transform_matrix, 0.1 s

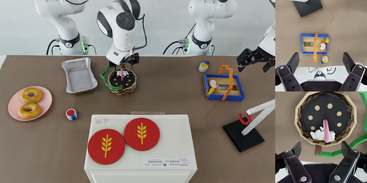R 328 -73 100, -25 -4 -97, 17 -99 0, 80. L 541 402 319, -13 -1 -99, 0 -100 1, 88. Camera 1059 -40 887, -59 4 -80, 2 100 3
right matrix: 0.953 0.172 -0.249 0.328 0.167 -0.985 -0.042 -0.073 -0.253 -0.002 -0.968 0.100; gripper: 0.080
left matrix: 0.991 -0.004 -0.131 0.541 -0.005 -1.000 -0.010 0.402 -0.131 0.011 -0.991 0.319; gripper: 0.088

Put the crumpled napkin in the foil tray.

right matrix: 0.953 0.172 -0.251 0.318 0.166 -0.985 -0.044 -0.077 -0.255 0.000 -0.967 0.069
